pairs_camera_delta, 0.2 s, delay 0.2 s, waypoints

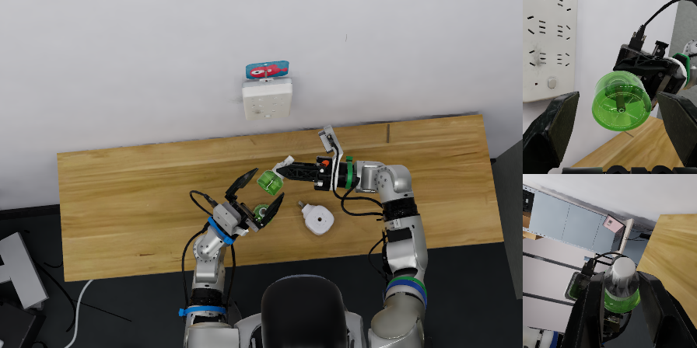R 40 -8 1283, -99 -9 5, 6 -14 99, 27. L 10 21 1285, 65 -74 -16, 70 67 -24, 66. Camera 1481, 0 -22 -97

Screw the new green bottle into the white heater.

R: position x=+1 y=-1 z=+0 rotation rx=+0.1 ry=-0.2 rz=+0.0 grip=-27 | L: position x=+5 y=-2 z=+0 rotation rx=+0.1 ry=-0.1 rz=+0.3 grip=-66
